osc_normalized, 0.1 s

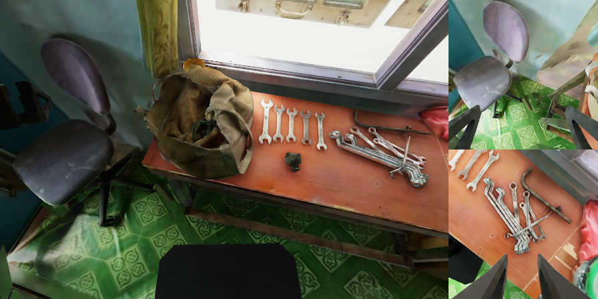R 451 -479 209, 32 15 -94, 44 -90 0, 35. L 491 412 210, 75 16 -65, 21 -98 0, 100. Base. Camera 219 25 501, 50 -2 -87, -2 -100 1

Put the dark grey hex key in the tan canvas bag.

[0.016, -0.026, -0.049, -0.053, 0.043, 0.095, 0.30, 0.000, 0.000, 0.000, 0.000, 0.000, 0.000, -0.99, 0.000, 0.000, 0.000]
